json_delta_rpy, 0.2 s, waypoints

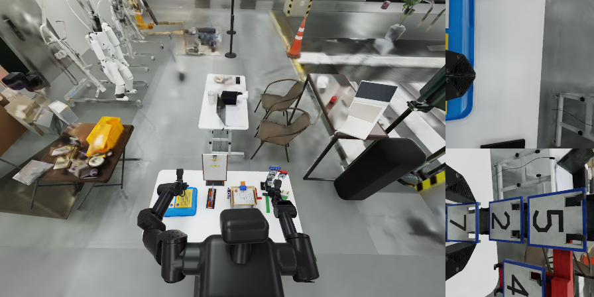R 577 -326 159, 84 -7 -54, -9 -100 0, 56. L 566 357 114, 50 2 -86, 5 -100 0, 0. Camera -81 67 1420, 62 -1 -79, 1 -100 2

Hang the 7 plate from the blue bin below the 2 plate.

{"right": {"position": {"x": 8.6, "y": 1.1, "z": 1.6}, "rotation": {"roll": -0.1, "pitch": -0.1, "yaw": 0.1}, "grip": 0.42}, "left": {"position": {"x": -0.1, "y": 0.0, "z": 0.2}, "rotation": {"roll": -0.1, "pitch": 0.1, "yaw": 0.0}}}
